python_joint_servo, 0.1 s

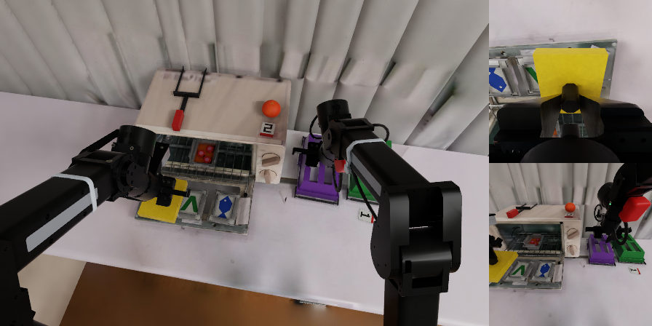R joints 12 133 104 -39 5 16, 519 -142 86, 36 -3 -93, 6 100 -1, 31. L joints -4 92 57 -33 0 3, 352 233 138, 34 -2 -94, 7 100 0, 22. Camera 47 -2 793, 53 8 -84, 14 -99 0
right.servo_j([0.215, 2.319, 1.815, -0.687, 0.096, 0.271])
right.gripper.move(0.031)
left.servo_j([-0.078, 1.600, 1.002, -0.580, -0.006, 0.044])
left.gripper.move(0.022)

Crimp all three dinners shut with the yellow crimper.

left.servo_j([-0.148, 1.531, 0.944, -0.611, -0.029, -0.011])
left.gripper.move(0.012)
